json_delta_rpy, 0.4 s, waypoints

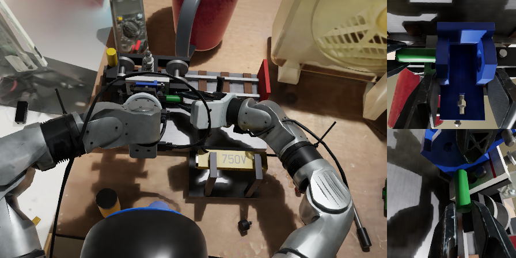R 395 -54 79, 44 83 -35, 71 -8 70, 14. L 385 13 104, 71 -3 -71, 4 100 0, 39. Camera -3 -2 716, 46 -10 -88, -5 -99 9

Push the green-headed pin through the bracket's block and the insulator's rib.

{"right": {"position": {"x": -0.3, "y": 5.7, "z": 0.6}, "rotation": {"roll": -0.1, "pitch": 0.2, "yaw": -0.4}, "grip": 0.00}, "left": {"position": {"x": 0.5, "y": 0.8, "z": 0.5}, "rotation": {"roll": 0.3, "pitch": 0.2, "yaw": 0.4}, "grip": 0.00}}
